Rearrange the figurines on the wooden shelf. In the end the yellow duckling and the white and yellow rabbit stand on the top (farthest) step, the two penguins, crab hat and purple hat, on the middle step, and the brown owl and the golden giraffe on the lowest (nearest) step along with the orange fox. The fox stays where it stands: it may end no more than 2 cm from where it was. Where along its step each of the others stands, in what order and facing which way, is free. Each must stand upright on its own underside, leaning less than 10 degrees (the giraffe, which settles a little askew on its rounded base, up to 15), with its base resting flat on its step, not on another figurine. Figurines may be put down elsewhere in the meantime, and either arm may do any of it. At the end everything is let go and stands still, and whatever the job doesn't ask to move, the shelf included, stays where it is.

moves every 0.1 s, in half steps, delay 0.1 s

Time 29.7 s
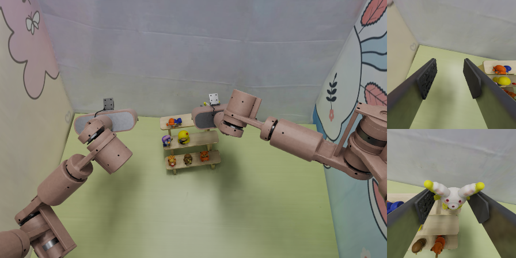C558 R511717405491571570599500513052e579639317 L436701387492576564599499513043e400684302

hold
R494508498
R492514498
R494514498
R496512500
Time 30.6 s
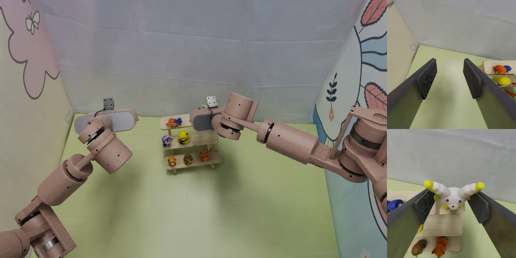C558 R509720405490571570599500514052e577641316 L436701387492576564599499513043e400684302

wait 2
R500500500500500500518 L500500500500500500512
R500500498500500500518 L500500500498500500512
R502490490500500500506
R503480482
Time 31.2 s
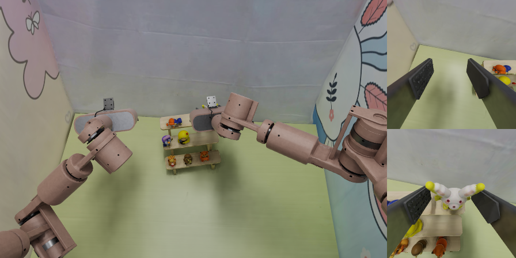C558 R509720404490571570599500514069e578640316 L436701387492577564599499513055e401683303

R514464465498504498500 L512502501500496498500
R530450455494508496500 L526506505500494494500e508490510
R560446461486518493500 L544510506491476468500e530488507
R589448468479530489500 L556512509484460447500
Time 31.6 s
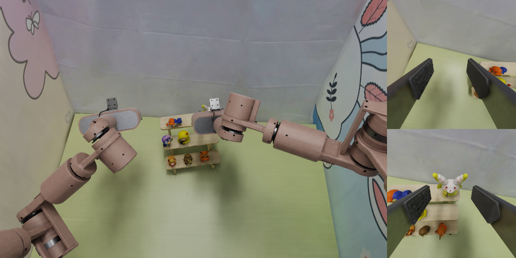C558 R513713396495574567600498509069e581635318 L440702388493578562598493520055e403682303

R601456481477536487500 L556512507479448437500
R606466491475538487500 L552512506473442433500
R606474497473538487500 L552510504469438435500e549468512
R600478500473538487500 L550508504465436437500e535464518
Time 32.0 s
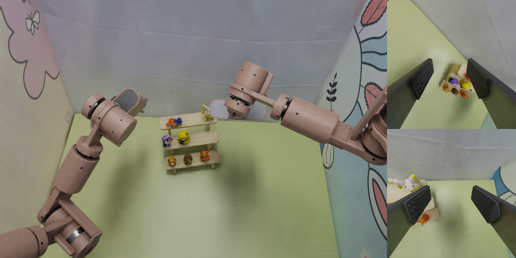C558 R536705392519584551598488484069e581627319 L450705389509587548568459560055e416679303

R580484502479534489500 L544506506461438444500
R566490503484528491500 L546508506458436446500
R540494500488518495500 L554508506456436452500
R522494501494510496500 L556510507452438456500e498446540
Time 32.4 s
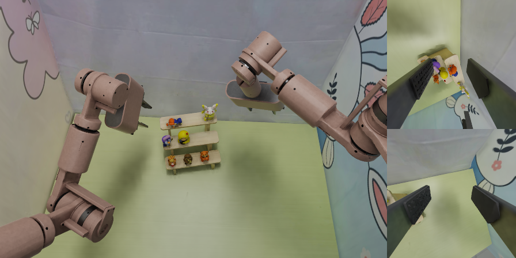C558 R553703393535588531591476465069e574622319 L459708390527591531510466593055e423670307

R508498500 L558514509463456470500e494452534
L557518511475472483500
L538518508488488493500
L522514505
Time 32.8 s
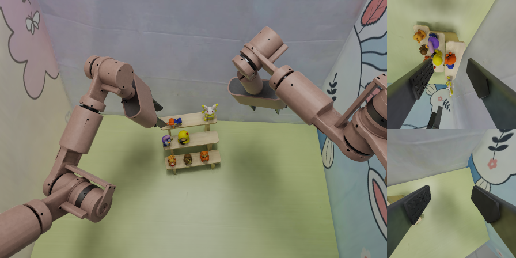C558 R555702393537588529589474463069e571621318 L471712392538591518475491596055e423661313

L510508502e482502507
L504500498e480504507
hold
hold
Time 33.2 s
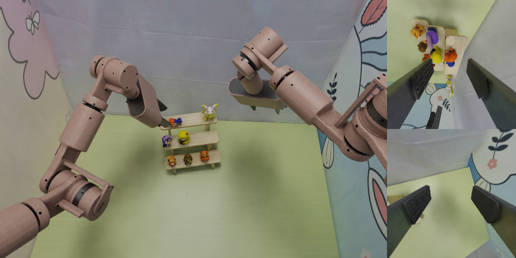C558 R555702393537588529589474463069e571621318 L473713393538591518476491597055e422660315

hold
hold
L506510502500498500495
L508520504500498500494
L514536505
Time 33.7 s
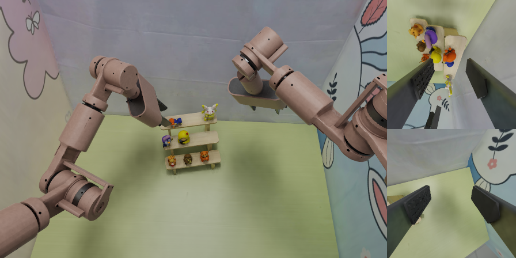C558 R555702393537588529589474463069e571621318 L474714394539590519475491596052e421660315

L518546507e480502507
L516540505e474500511
L508536506
L506524506
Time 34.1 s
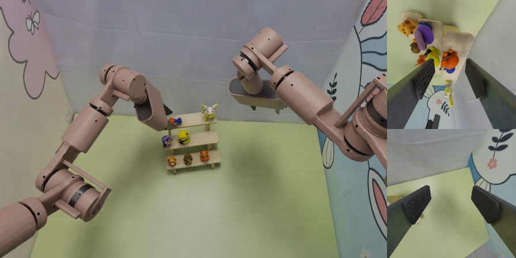C558 R555702393537588529589474463069e571621318 L477722395538590519474491596050e419660316

L504512502
L504504500e482500507
Le482500507
L496502502
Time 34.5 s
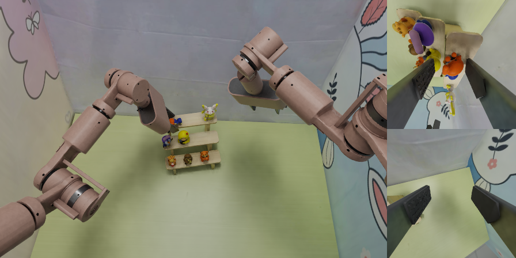C558 R555702393537588529589474463069e571621318 L479726394539591518474492596050e418660316

hold
hold
hold
L498498500500498500495
L496494502500498500495
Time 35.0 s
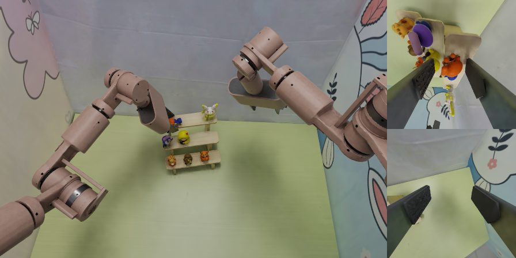C558 R555702393537588529589474463069e571621318 L479725395538591518474492596049e417659317

L498496502500500500492
L498498502500500500492e486498507
L498500500500500500492e488498505
L496502500500500500492
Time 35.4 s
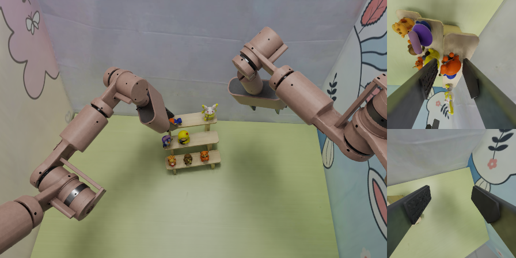C558 R555702393537588529589474463069e571621318 L478725395538591518474492596039e416659317

L500500500500500500492
L500500500500500500492
L500500500500500500492
L500500500500500500495
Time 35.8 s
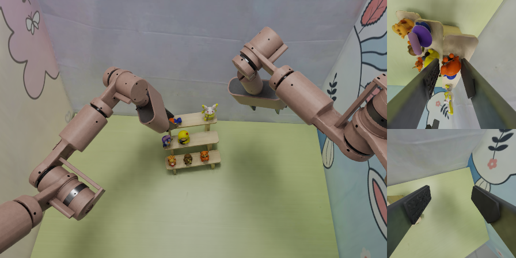C558 R555702393537588529589474463069e571621318 L478725395538591518474492596034e416659318

L500500500500500500506
hold
L504490494
L505478486502502500500
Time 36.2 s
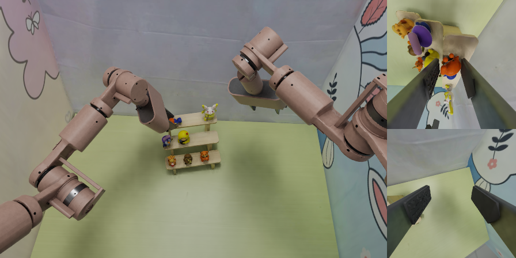C558 R555702393537588529589474463069e571621318 L478724395538590518474492596034e416660317

L519474487520522507500
L531478487537538512500e473538487
L531486487545546518500e461538488
L522492491549552524500
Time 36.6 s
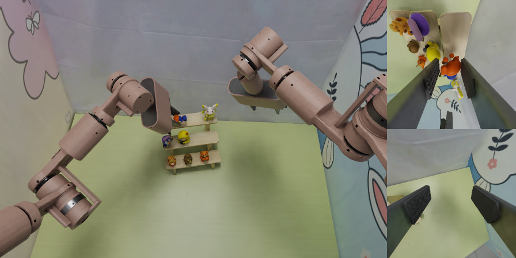C558 R555702393537588529589474463069e571621318 L483718393537588529494471596034e413665315

L520494493549552528500
L520496495549550530500
L520496495548548534500
L518496495548546536500
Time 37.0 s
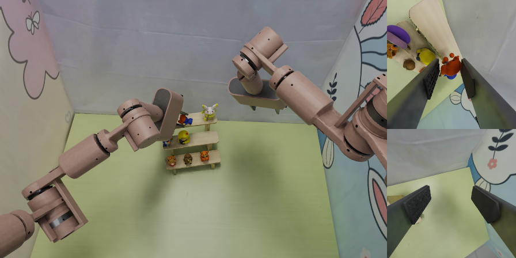C558 R555702393537588529589474463069e571621318 L488716392533582547538443573034e407671313

L518496495546546540500
L516498495546544544500e513530475
L520496497544540546500e526536465
L524500491542536546500
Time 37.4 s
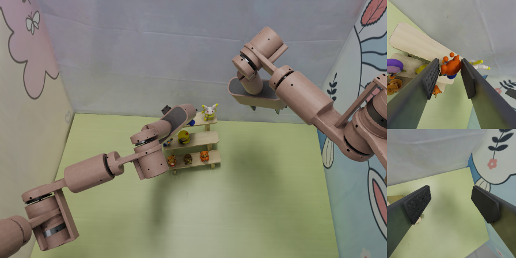C558 R555702393537588529589474463069e571621318 L491715393528571564576443531035e407675310

L524500493540536548500
L522500495538534550500e534536458
L524504493534528547500e544542446
L528508489528522541500
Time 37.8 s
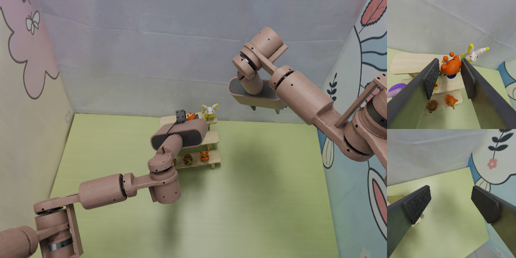C558 R555702393537588529589474463069e571621318 L495714392522559578596472494035e413680304

L530520491524518537500
L534528492522516533500e546522454
L528548491513508517500e538524452
L518566493
